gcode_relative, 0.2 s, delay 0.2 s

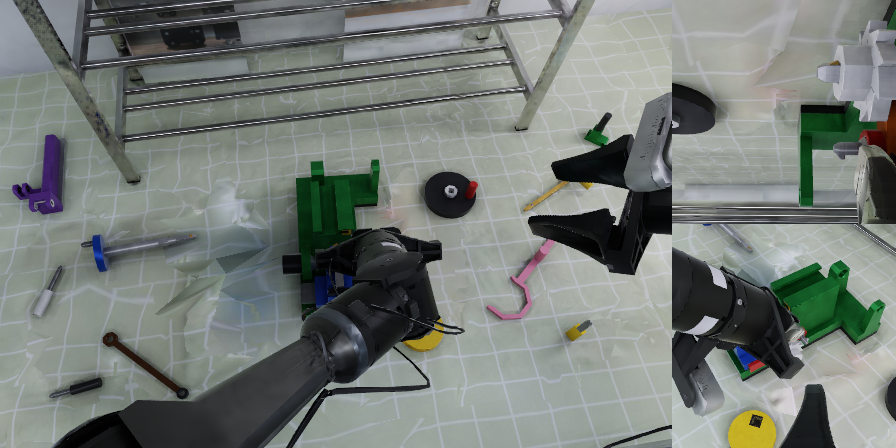R 315 -182 263, 49 65 -58, 81 -58 3, 60. L 376 -26 90, 63 -4 -78, 6 100 -1, 7. Camera 92 59 676, 47 -7 -88, -14 -99 0

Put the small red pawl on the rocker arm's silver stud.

T2 G91 G1 X0.0 Y0.0 Z0.0 A0.0 B0.0 C0.0 S20.4
